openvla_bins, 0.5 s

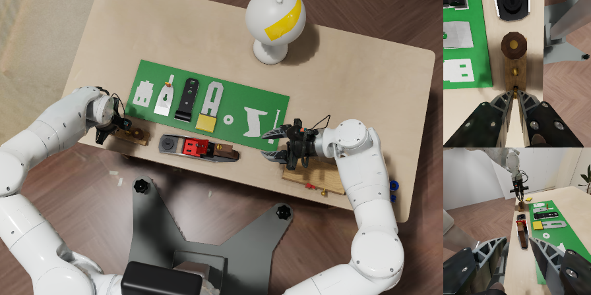R 120 -5 1236, -85 5 53, 20 -90 39, 49. L -342 -66 1408, 0 20 98, -31 93 -19, 4. Camera 1413, -1 -21 -98

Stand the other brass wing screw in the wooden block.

128 128 128 128 128 128 152 128 130 136 128 128 128 0
